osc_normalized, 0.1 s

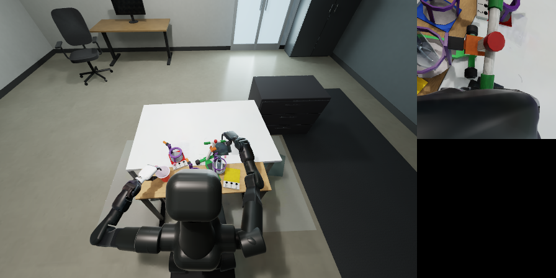R 654 -125 187, 3 60 -80, 86 40 33, 19, tips -54 94 164, -58 133 177, -50 91 113, -69 94 108, -86 95 101. L 406 312 137, 24 -17 -96, 85 -44 29, 44, tips -5 113 152, -4 179 160, 16 107 102, 27 112 103, 43 113 105. Camera -95 -35 1141, 63 1 -78, 2 -100 0

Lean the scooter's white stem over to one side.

[-0.007, 0.042, 0.028, -0.047, -0.026, 0.011, 1.00, 0.000, 0.000, 0.000, 0.000, 0.000, 0.000, 0.000, 0.000, 0.000, 0.000, 0.000, 0.000, 0.000, 0.000, 0.000, 0.000, 0.000, 0.000, 0.000, 0.000, 0.000, -0.15, 0.000, 0.000, 0.000, 0.000, 0.000, 0.000, 0.000, 0.000, 0.000, 0.000, 0.000, 0.000, 0.000, 0.000, 0.000]
